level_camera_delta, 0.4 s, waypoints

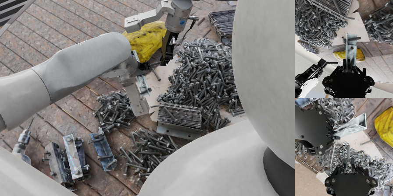R 52 596 547, -18 98 -4, -5 4 100, 14. L -17 615 508, 26 83 50, -93 35 -11, 3. Camera 811, 0 83 56, 100 0 0

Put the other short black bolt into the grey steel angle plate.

R490494508501497499486 L500499501499500500497
